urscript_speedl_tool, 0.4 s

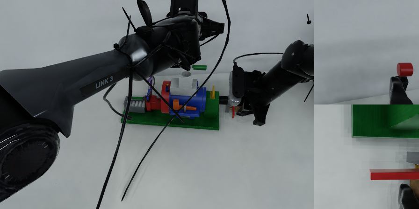R 195 513 470, -30 91 29, 15 -25 96, 15. L 54 292 529, 14 36 92, 99 -1 -15, 28. Camera 547, -4 72 69, 100 5 0

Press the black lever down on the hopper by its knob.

speedl(in_tool([0.000, 0.000, 0.000, 0.00, 0.00, 0.00]), a=5) # right
rq_move(232) # right
speedl(in_tool([0.002, 0.011, 0.040, 0.00, 0.00, 0.00]), a=5) # left
rq_move(182) # left
